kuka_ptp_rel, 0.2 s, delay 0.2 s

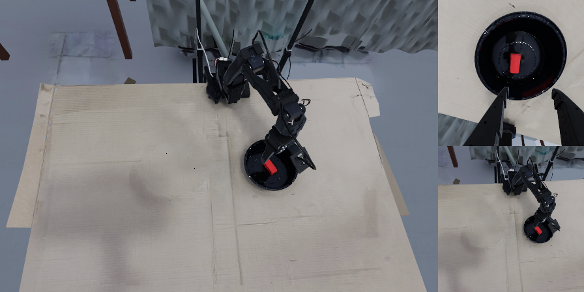R joints -25 18 -16 82 -81, 223 94 90, 11 5 -99, 51 -86 2, 45. Camera 480 -111 702, -42 10 -90, 8 99 8

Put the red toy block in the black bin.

PTP_REL {A1 -0.01, A2 0.24, A3 -0.52, A4 0.27, A5 -0.01}
GRIP(46.8)
